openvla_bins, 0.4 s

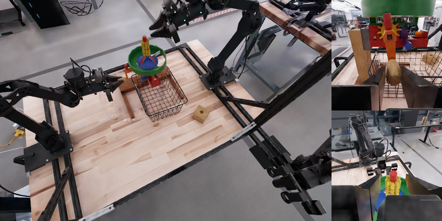R -49 -303 601, -91 33 25, -18 -86 48, 36. L -221 -148 768, 90 -31 29, 42 80 -44, 19. Camera 774, 1 -50 -87

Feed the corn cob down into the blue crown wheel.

171 151 191 152 155 88 117 128 128 128 128 128 128 0
